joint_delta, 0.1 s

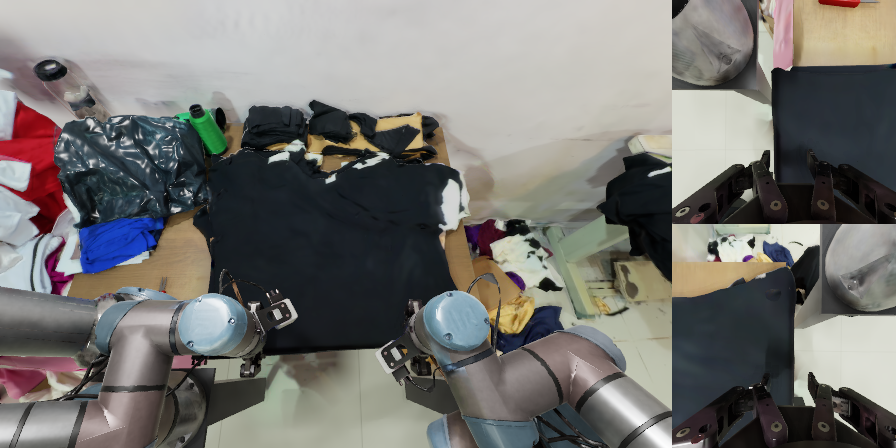R joints 109 -123 159 -125 -90 -71, 132 -165 40, 0 -1 -100, -100 -1 0, 56. L joints 0 -124 159 -125 -90 0, 133 165 40, 1 0 -100, 100 0 1, 56. Camera 74 2 762, 43 -1 -90, -1 -100 0

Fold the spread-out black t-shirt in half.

R500506503491500500501 L497503504493500497501
